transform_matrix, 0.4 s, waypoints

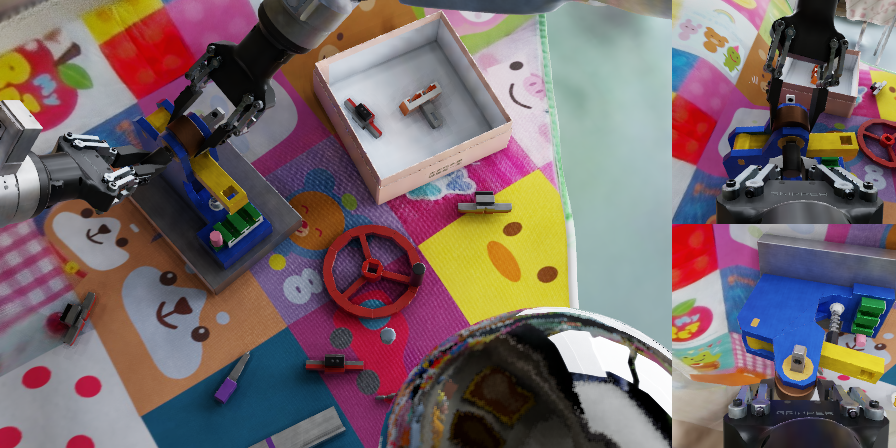R 558 49 185, -5 73 -68, -92 -30 -26, 45. L 543 95 181, 22 -68 -70, -95 -31 0, 20. Camera 33 93 1113, 35 -15 -92, -40 -92 0
right matrix: 0.396 -0.917 -0.051 0.558 -0.611 -0.305 0.731 0.049 -0.686 -0.258 -0.681 0.185; gripper: 0.045
left matrix: 0.223 -0.949 0.221 0.543 -0.665 -0.314 -0.678 0.095 0.713 0.005 -0.701 0.181; gripper: 0.020

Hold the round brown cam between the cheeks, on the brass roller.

right matrix: 0.394 -0.917 -0.051 0.558 -0.612 -0.304 0.731 0.049 -0.686 -0.257 -0.681 0.185; gripper: 0.000
left matrix: 0.224 -0.949 0.221 0.545 -0.665 -0.314 -0.677 0.087 0.712 0.005 -0.702 0.182; gripper: 0.000
